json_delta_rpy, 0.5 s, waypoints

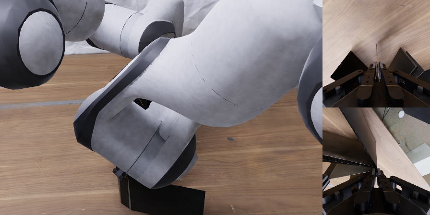R 361 27 145, 30 36 -88, -74 67 2, 3. L 511 -34 123, -21 15 -97, -53 -85 -1, 7. Camera -208 4 824, 75 -7 -66, -9 -100 0

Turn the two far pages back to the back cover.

{"right": {"position": {"x": 0.0, "y": -0.1, "z": 0.0}, "grip": 0.00}, "left": {"position": {"x": 20.5, "y": 51.0, "z": 3.6}, "rotation": {"roll": -0.8, "pitch": 0.8, "yaw": 24.8}}}
